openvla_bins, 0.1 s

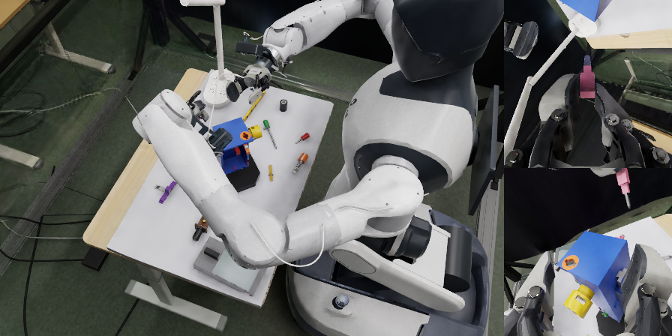R -33 -189 1202, -51 76 -40, -81 -27 53, 69. L -142 -134 1135, 17 -12 98, -70 68 21, 13. Camera 1244, 0 -54 -84

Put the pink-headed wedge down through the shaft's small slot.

128 128 128 128 128 128 141 128 130 129 119 121 136 0
